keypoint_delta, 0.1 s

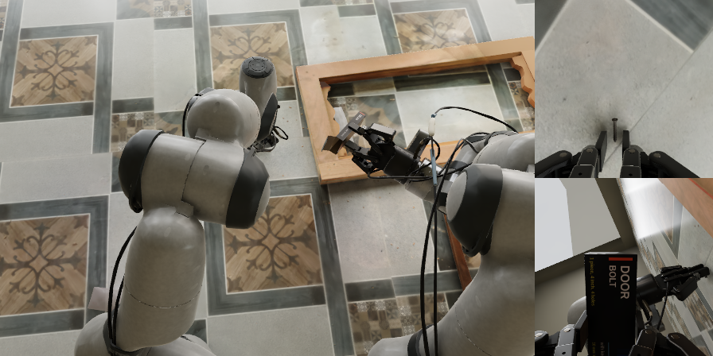R 209 993 534, -83 -2 56, -23 92 -31, 49. L -10 1179 614, 0 100 0, -67 0 75, 20. Camera 1192, 1 92 39, 100 -1 0

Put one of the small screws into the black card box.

R500500500500499500500499500 L499500498503501495497500502
